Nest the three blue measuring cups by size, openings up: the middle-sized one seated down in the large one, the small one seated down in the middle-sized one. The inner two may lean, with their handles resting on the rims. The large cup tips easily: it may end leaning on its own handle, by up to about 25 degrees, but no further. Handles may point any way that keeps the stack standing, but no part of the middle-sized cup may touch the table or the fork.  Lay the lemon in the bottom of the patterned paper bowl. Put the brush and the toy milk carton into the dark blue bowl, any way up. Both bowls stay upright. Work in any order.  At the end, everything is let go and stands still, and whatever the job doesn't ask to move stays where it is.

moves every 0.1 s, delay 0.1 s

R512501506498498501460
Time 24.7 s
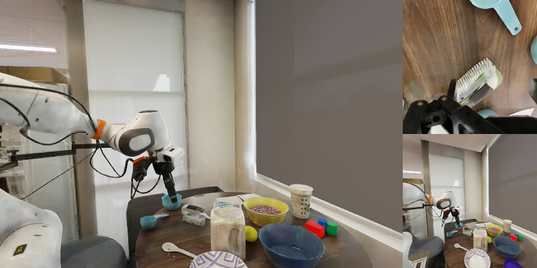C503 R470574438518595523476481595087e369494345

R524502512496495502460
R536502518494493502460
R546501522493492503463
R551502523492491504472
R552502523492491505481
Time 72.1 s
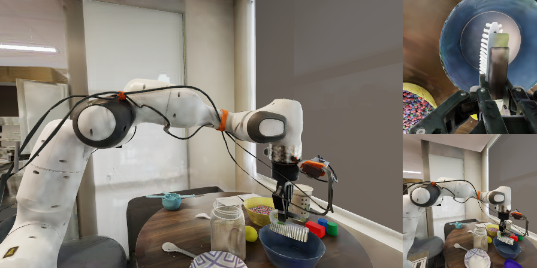C503 R559575392498600500435499424021e442500370

R506525502
R504521502
R504519502
R503517502
R503513502
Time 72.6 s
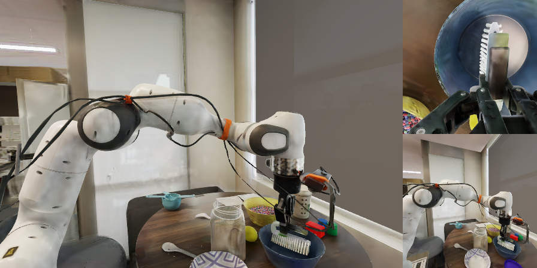C503 R560583391498600500435498424021e444501371

R503512502
R503512503
R503513503
R503514503
R503511503
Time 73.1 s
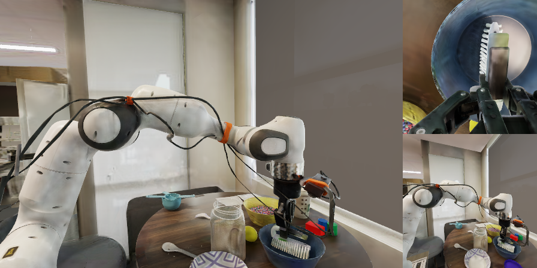C503 R560587391498600500435498424021e444502371

R503508503
R504506503
R504505503
R504504503500500498521
R502504503500501498521
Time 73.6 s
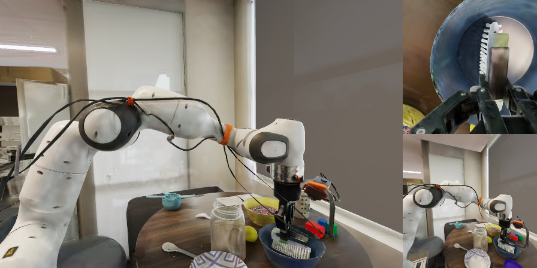C503 R560588391498600500435499424021e444502371

R501503502500501499521
R500502501500501500514
R499501500500501500505
R500500500
hold
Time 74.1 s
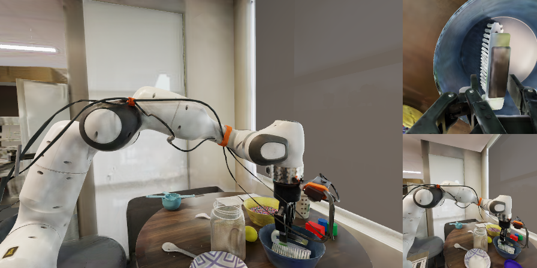C503 R561589392500600500435500424042e444502371

hold
hold
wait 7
R500486500
R500472500500501500500
R497463509499506500500
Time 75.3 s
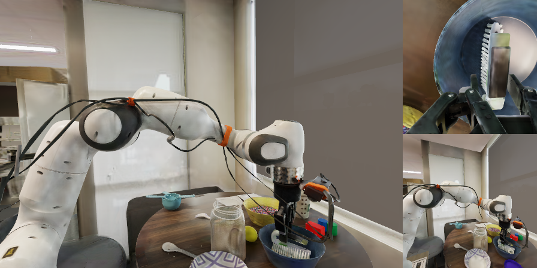C503 R561588392500600500434500425042e444502371

R492460517499510501500
R486465527499513502536
R482473532498515502536
R478480535498516502533
R476484535497516502524
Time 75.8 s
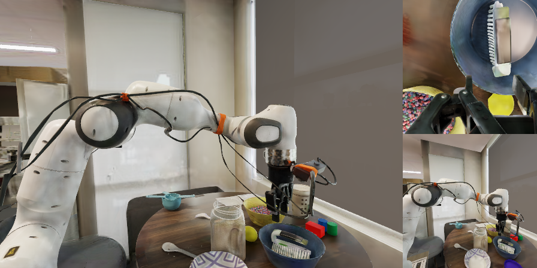C503 R559577401501600502424503435058e441500372

R472486532497516502516
R470488529497516502507
R466490525496516502500
R462492523496516502500
R459493520496516502500
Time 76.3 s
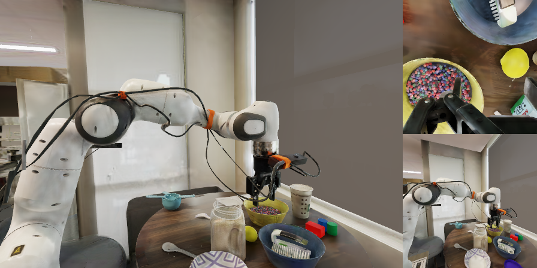C503 R551573416501600503412502453078e437498374

R457494518496516501500
R455495515497516501500
R454495513497516501500
R453497510497516500500
R453498508497516499500
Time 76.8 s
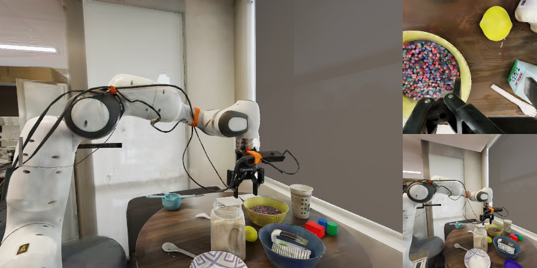C503 R537571426499600502404499473078e429494373

R466499502497511499500
R469500500497510499500
R472501498498509498500
R474502498498509498500
R480502497498506498500
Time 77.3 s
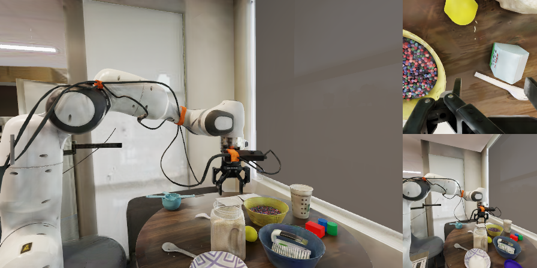C503 R524570430498600502401498488078e422491370

R482502495498506498500
R484502494498505498500
R485503494498505498500
R486502495498504498500
R488502495497504498500
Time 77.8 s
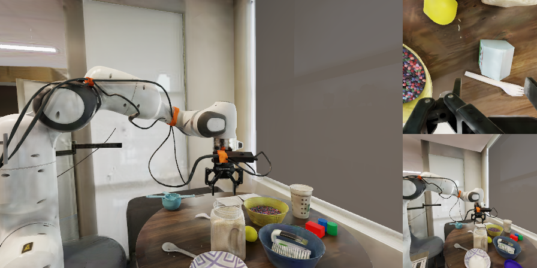C503 R518571431498600502400498496078e417490368

R489501495497503498500
R489502496498503498500
R491501496498503498500
R494501495498502498500
R496500495
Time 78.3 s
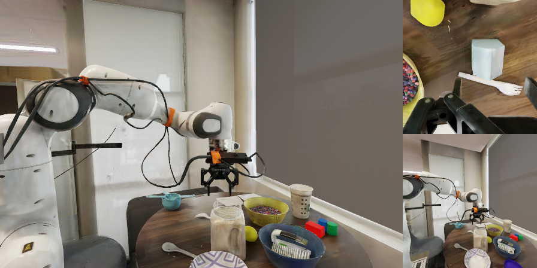C503 R514572431498600502400498501078e415489366

R498500495
R499500495
R500500495
R500500495
R500500496
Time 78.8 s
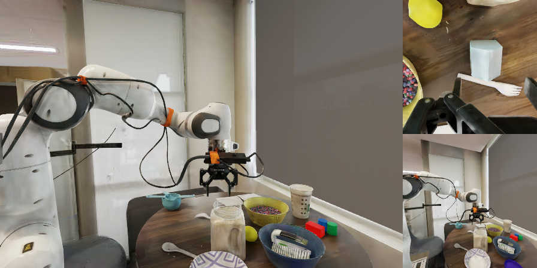C503 R514572431499600501400499502078e414489366

R500499497
R500499498
hold
hold
hold
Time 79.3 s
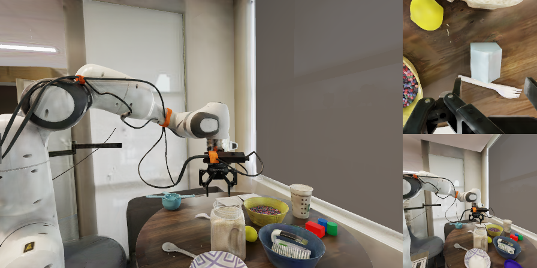C503 R513572430500600500400500501078e413489365

hold
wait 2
R500512501
R500524501500498500500
R500535501
R500539501
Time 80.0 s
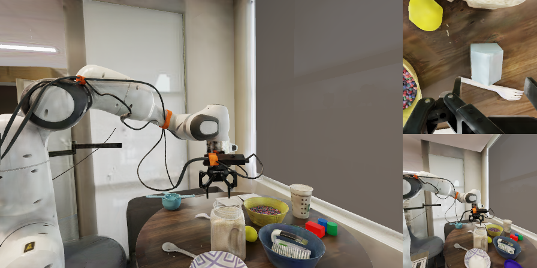C503 R513575430500600500400500501078e414489365

R501531502
R502526501
R503522502
R503520501
R503518501
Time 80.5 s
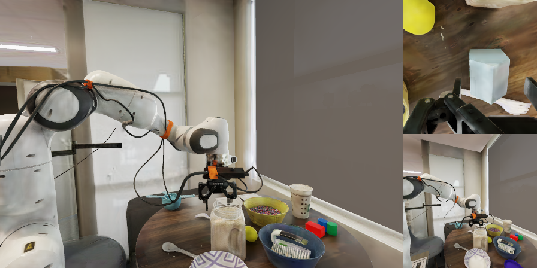C503 R513586430500600500400500501078e415489367

R503514501
R503512501
R503512501
R503512501
R503513501
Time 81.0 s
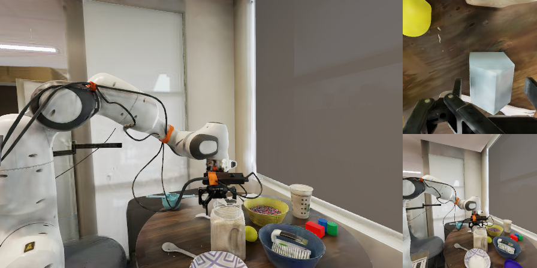C503 R513590430501600500400501501078e416489367

R503512501
R503509501
R503506501
R503503501
R504502501
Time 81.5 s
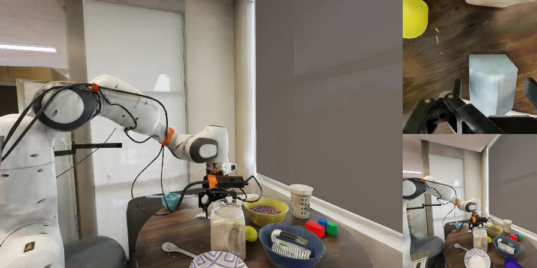C503 R512593430500600499400500501078e417489368

R503502501500498501460
R503502501500499501460
R503501501501499501460
R504499501501500501460
R503498501501500501460
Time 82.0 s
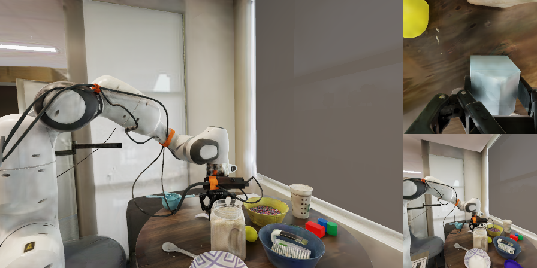C503 R513594430500600499400500499054e417490368

R501499502501500501460
R500498502501500501460
R499498502501501501460
R498498502
R498499501
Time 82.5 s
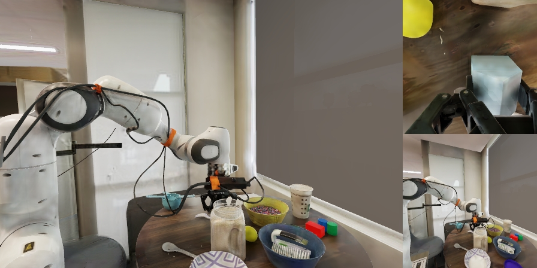C503 R514594430500600500400500499052e418490369

R498499501
R498499500
hold
hold
hold
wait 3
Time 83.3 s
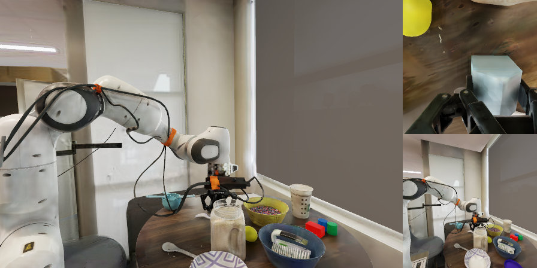C503 R513593431500600500400500500052e418490369

hold
hold
R502486500500501500490
R503473500500503500490
R512463497500507500490
R519459495500510499490
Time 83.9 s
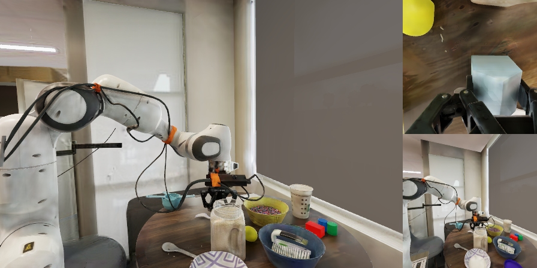C503 R514590430499600500400499501052e418490368

R527463490500512499490
R532469487500513500490
R536476484500513500490
R540482482499513500490
R542486481499514500490
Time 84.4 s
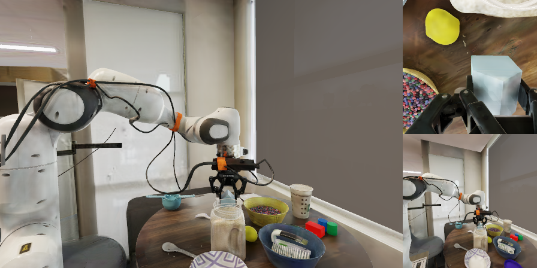C503 R523576425500600501401500514052e419490368

R542489480499514501490
R542490477499514501490
R541491475499514500490
R540493472499514500490
R538494471499514500490
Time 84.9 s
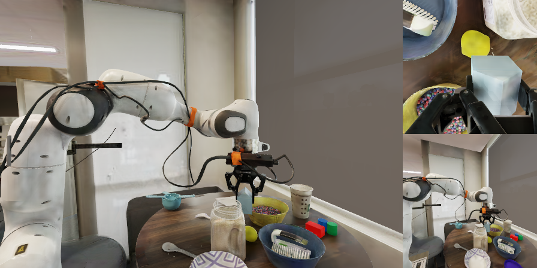C503 R537571415500600501404499529052e426493370

R535496469499514500490
R534497467499514500490
R531499465499514500490
R530500463499514500490
R526502464499513500490
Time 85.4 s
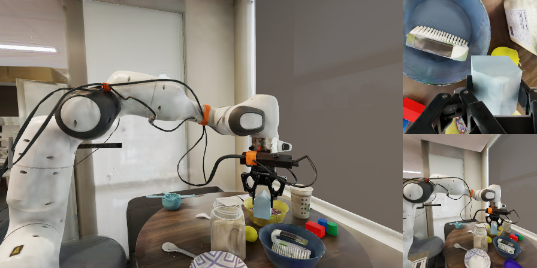C503 R548569402499600500410499544052e433495370

R522503468499511500490
R518504474499510500490
R513503484499507500490
R510504487499507499490
R508504489499506499490
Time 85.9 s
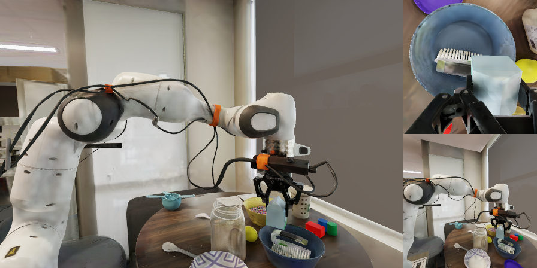C503 R553570391499600500415499553052e436497368

R508504488499506499490
R508505488499506499490
R508505489499505499490
R508505490499505499490
R508505490499505499490
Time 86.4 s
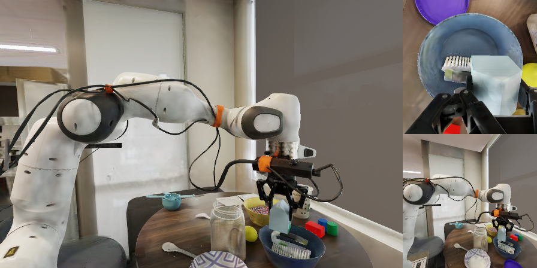C503 R554571387498600500418499557052e437497368

R508505491500505499490
R508504493500504498490
R507503496500503498490
R507502498499503498490
R506502499499502498490
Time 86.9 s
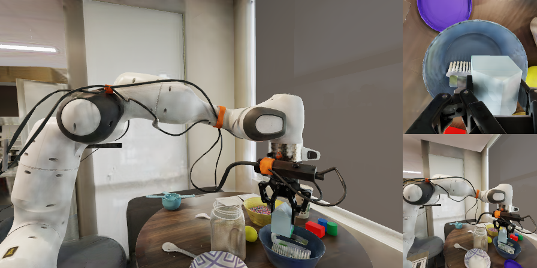C503 R555572384498600500419498559052e437497367

R506502499499502498490
R506502499499502498490
R506502499
R505502500
R504501501
R502501501
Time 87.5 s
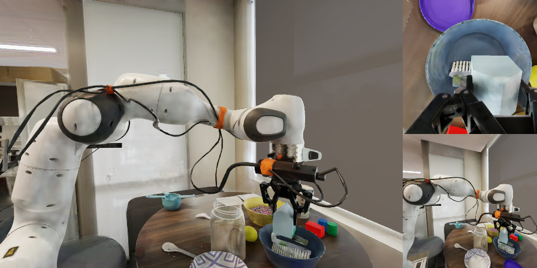C503 R556572384499600500420499560052e438497368

hold
hold
hold
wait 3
R498507490500504500490
R496515481500509500490
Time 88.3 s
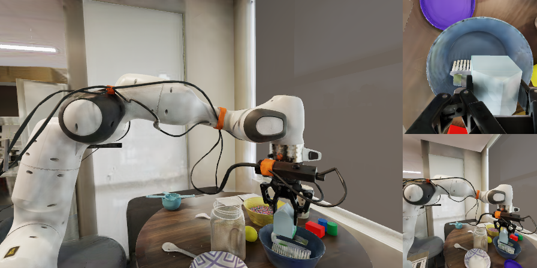C503 R556572384500600500420500561052e438497368

R496527482500508500490
R495535488500505500490
R494530495
R494527499
R495523500
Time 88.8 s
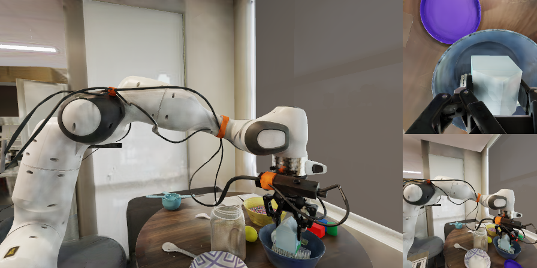C503 R557581379500600499425501566052e438498367

R495521500
R495518501
R495516501
R495514502
R495513502
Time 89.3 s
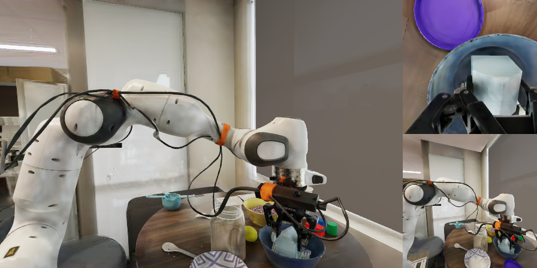C503 R557587379500600498425501566052e439498368

R495513502
R495513503
R495510503
R495507503
R495504503
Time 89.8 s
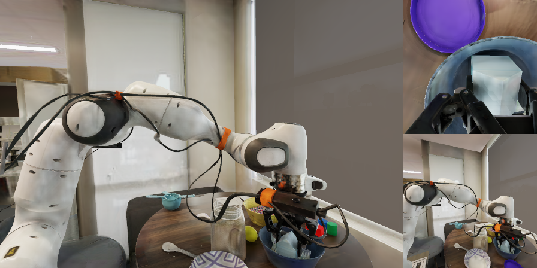C503 R557591378500600498425501566052e440498368

R495503503
R495502503
R496501502502501500518
R497499500501501500518
R497498500501501500518
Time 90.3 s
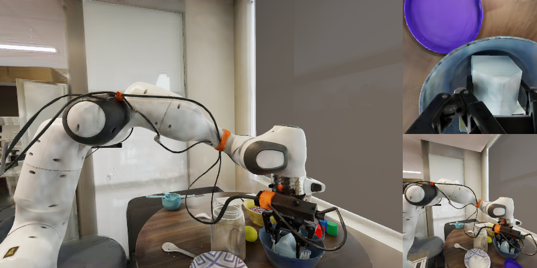C503 R556592379500600499425501566054e440498368

R497497500501500500512
R497499500
hold
hold
hold
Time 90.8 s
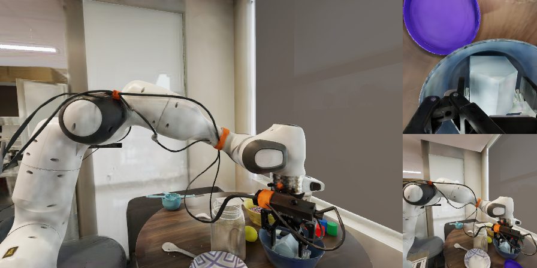C503 R555591379500600500425500567070e439498367

hold
hold
R502500500
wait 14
R501487500
R500473500
R500463503498499500500
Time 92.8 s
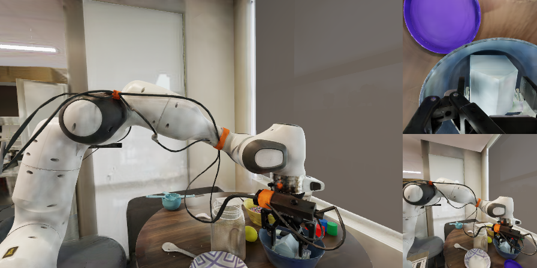C503 R556590380501600500425501566070e439498367

R498458506497498501500
R497465518494495501500
R497473527490493500500
R496484535487491499500
R495491538486492499500
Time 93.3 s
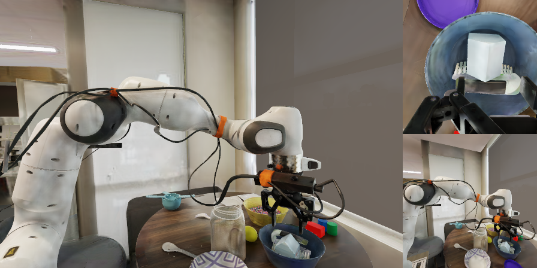C503 R558579386503600498421504561070e438498369

R492496538485493499500
R489497536485494499500
R484498533485494499500
R480498531485494499500
R475498527485494499500
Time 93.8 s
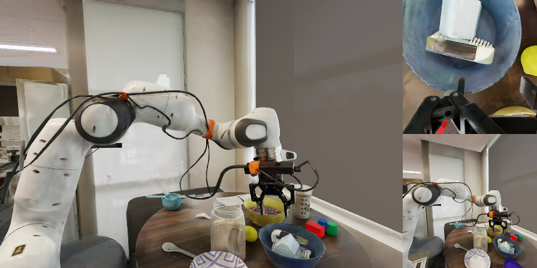C503 R555578404507599485414513549070e438499375

R471498524485494499500
R477498512488497499500
R474500507489498499500
R473500502490498499500
R471500501490498499500
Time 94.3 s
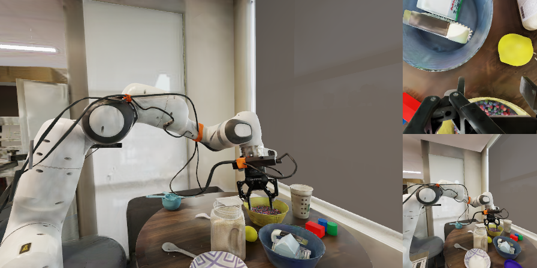C503 R549579415509596475410519539070e436499379

R474498498491499499500
R475497496492499498500
R476496493492499498500
R477497492493500498500
R477497492493500498500
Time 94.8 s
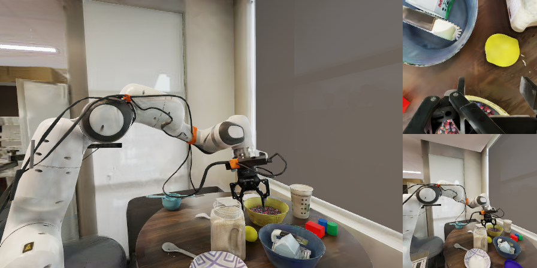C503 R543580418510595469408521533070e433498380

R478497492493500498500
R479497492493500498500
R480496492494500498500
R481496492494501498500
R484495491495501498500
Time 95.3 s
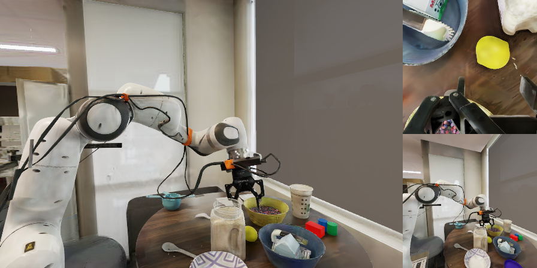C503 R540581419511594466407522530070e432497380

R486494490495502498500
R488494489496502498500
R489494489496502498500
R490494490496502498500
R490494490496502498500
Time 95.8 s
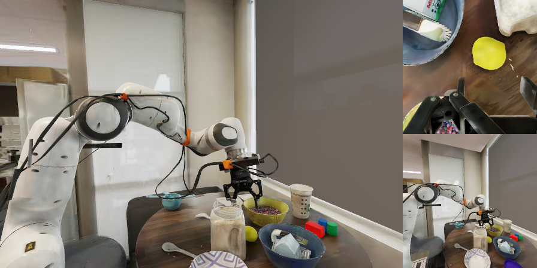C503 R538582419511593465407522530070e431496379

R491494492497502498500
R493496495
R496498497
R498500498
hold
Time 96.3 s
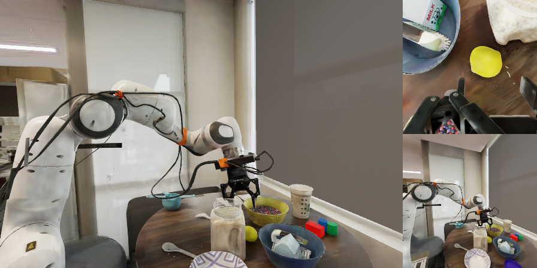C503 R535580417512592463408525531070e428495378

R502501500
R502501501
R503501501
R503500501
R503500501
R503500501
R503500501
R503500501
R505514496500497501500
R507525492500495501500
R508527492500495500500
R508529490500495500500
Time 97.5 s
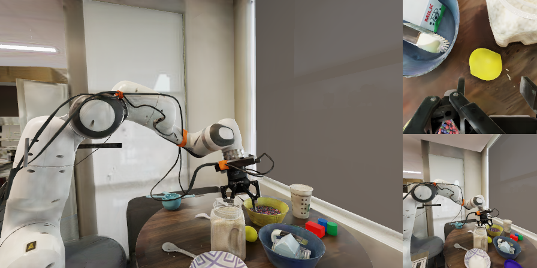C503 R536583415512592462408525530070e429495378

R507527490500495500500
R506524491501495500500
R505521492501496500500
R504516493501496500500
R503514494501496500500
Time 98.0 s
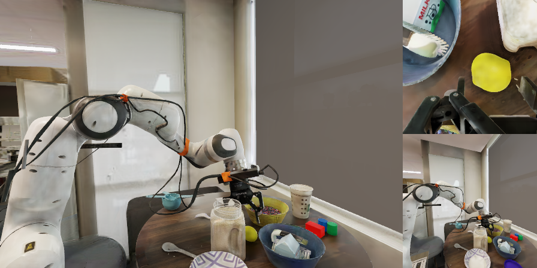C503 R537591412513591461407525528070e430496378

R503512495501497500500
R503512495501497500500
R504512495501497500500
R504513495501497500500
R504512496502497500500
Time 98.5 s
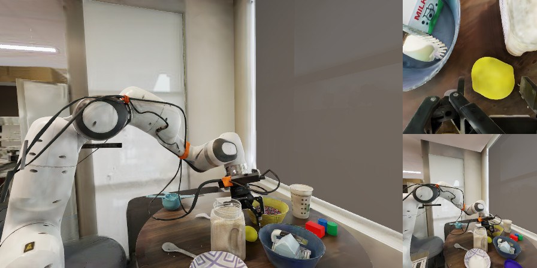C503 R538595411513591461407525527070e431496378

R503509497
R503506498
R502504499
R502504499
R502504499
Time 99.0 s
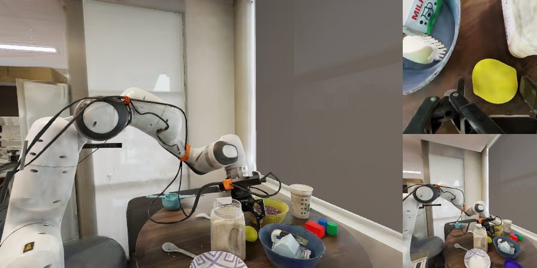C503 R538597410514591462407525527070e431496378

R501503499
R500502499500499501460
R499500500500500500460
R499499501500500500460
R499499501500500500460
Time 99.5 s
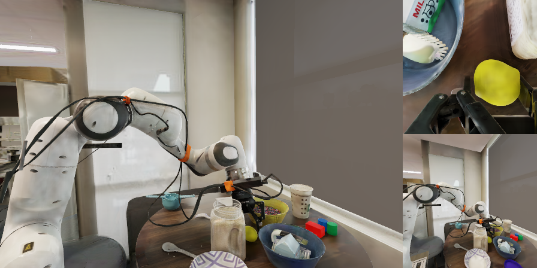C503 R539598410514592463406525525053e431496378

R499499501500500500460
R499499501500500500460
R499499501500500500460
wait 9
R501486502
R501473505
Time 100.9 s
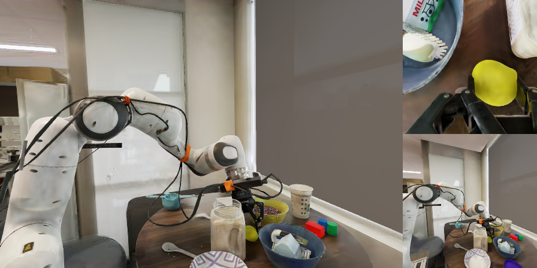C503 R539597410514592463406525525049e431496378

R500461507
R498453507
R498451506500500503490
R498452505502500503490
R499454503503500504490
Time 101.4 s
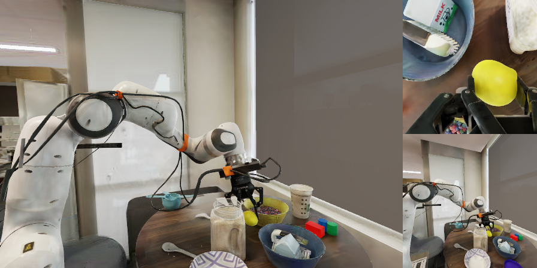C503 R539583412516592463407526524049e428494376

R500455500504500505490
R501456496504500505490
R504457492504500505490
R506460485504501505490
R507462481504501505490
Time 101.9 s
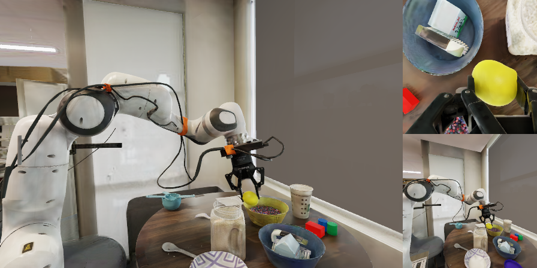C503 R540566410515593467406524524049e426493373

R508467475504501505490
R508471471505500505490
R505478465505500504490
R503484462505500504490
R497493460505500505490
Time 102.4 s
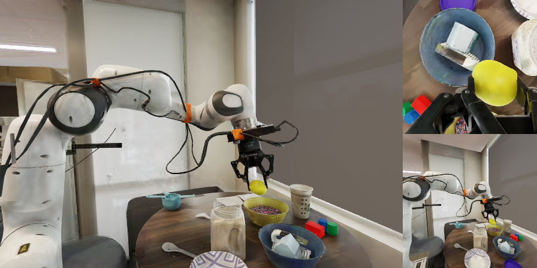C503 R543553399513595471406521525049e424492370

R492500459505500505490
R485510460505500505490
R480516462506500504490
R477522467506499503490
R474525470507499502490
